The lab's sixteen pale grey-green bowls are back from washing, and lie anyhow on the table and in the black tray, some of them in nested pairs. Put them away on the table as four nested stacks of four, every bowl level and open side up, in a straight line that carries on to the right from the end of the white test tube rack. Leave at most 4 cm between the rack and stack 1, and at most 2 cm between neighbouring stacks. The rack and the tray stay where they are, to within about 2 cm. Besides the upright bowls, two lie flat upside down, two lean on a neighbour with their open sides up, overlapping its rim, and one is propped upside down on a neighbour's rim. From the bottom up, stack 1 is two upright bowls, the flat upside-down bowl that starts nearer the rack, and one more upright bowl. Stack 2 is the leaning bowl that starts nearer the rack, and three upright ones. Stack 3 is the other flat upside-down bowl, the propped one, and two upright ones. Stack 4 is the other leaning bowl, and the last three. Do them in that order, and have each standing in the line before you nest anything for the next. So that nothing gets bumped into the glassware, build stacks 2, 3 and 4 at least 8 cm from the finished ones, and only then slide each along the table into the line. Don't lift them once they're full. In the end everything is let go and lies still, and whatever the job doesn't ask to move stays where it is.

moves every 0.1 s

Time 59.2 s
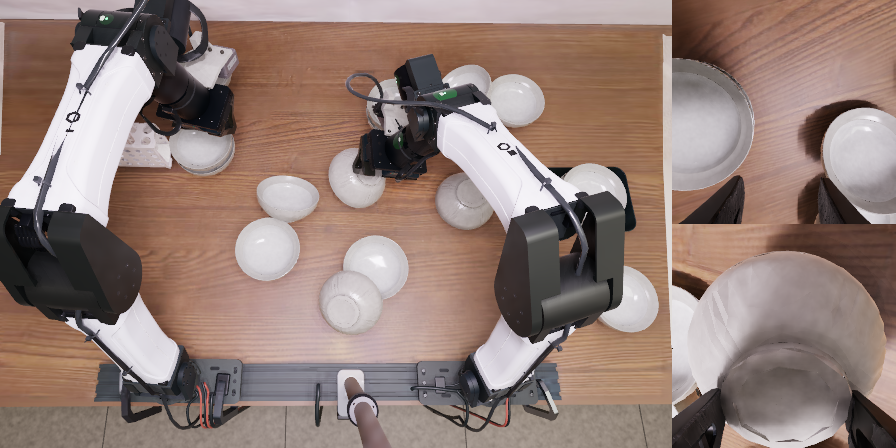C574 R517676325457590504590543510056 L457656336521597515595484472037

R476463511512500533490 L517445497507503470500
R476462510512501533490 L519445496507503470500
R476461510512501533490 L520445496507504470500
R476459510512501534490 L522445496507504469500
R477457512513501534490 L524445495506504469500
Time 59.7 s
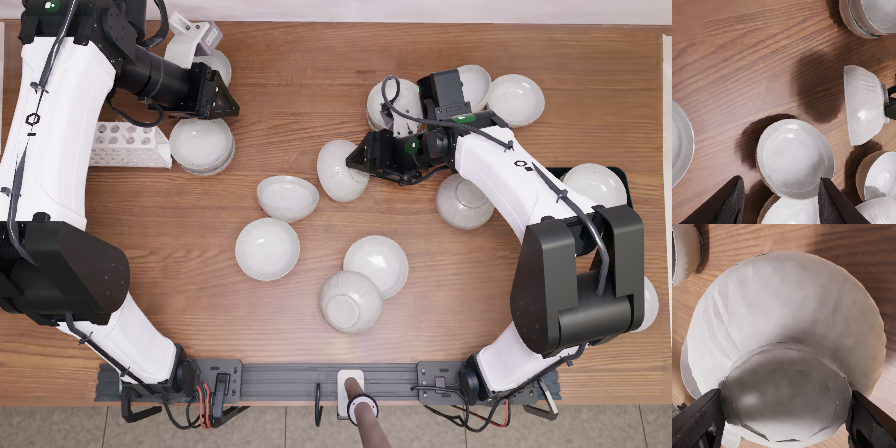C574 R512673325432572511573568507056 L462644336551584518584455472037

R478455512514501534490 L527447495505504469500
R479453512514501534490 L529449495503504469500
R479451511515500534490 L532457495498503470500
R480449511516500534490 L533465497494502471500
R482449510516500532490 L533480498488501473500
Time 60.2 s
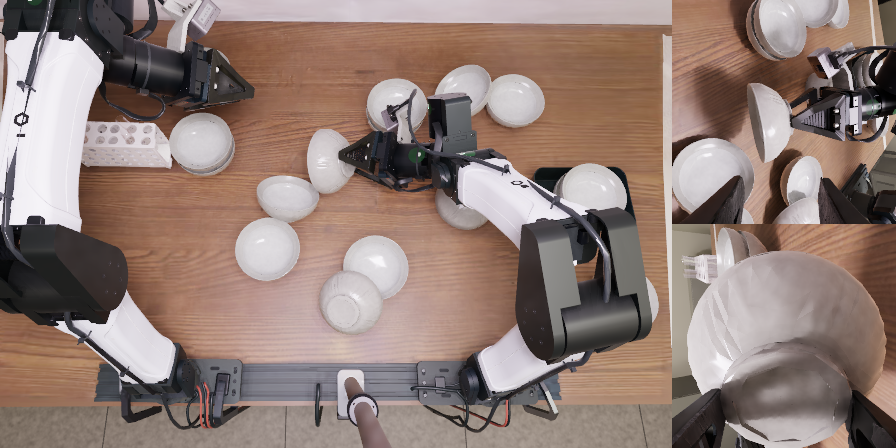C574 R506669327412543521545589504056 L472630335578561515563427472037

R485448510517500530490 L532493499484501475500
R487449510517499527490 L528502499483500477500
R488455508516498523490 L523506499485500480500
R490462505514498519490 L517506501488499483500
R493468501512497514490 L511499503493499487500
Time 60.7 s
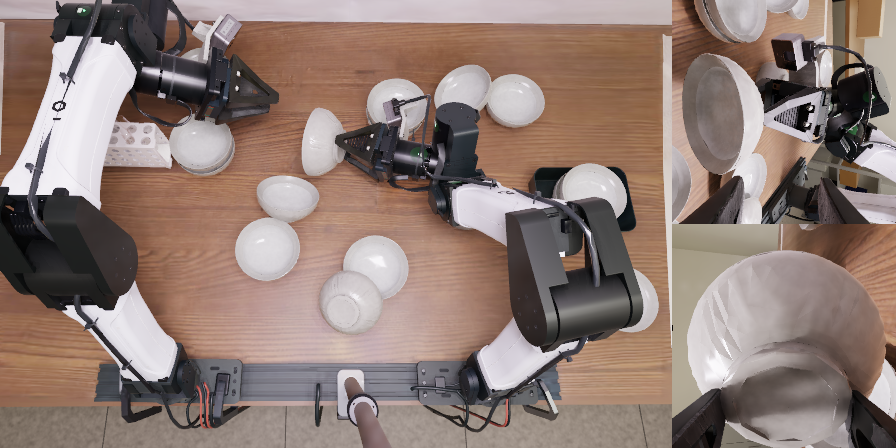C574 R503662330406519528522597508056 L481635334589546504546412491037

R495470499512497512490 L509498503496499488500
R495473498512497510490 L507498502497499489500
R495477497511497509490 L507500502496499489500
R495479497511497508490 L507499502497499490500
R495479496511498508490 L507498502497499490500
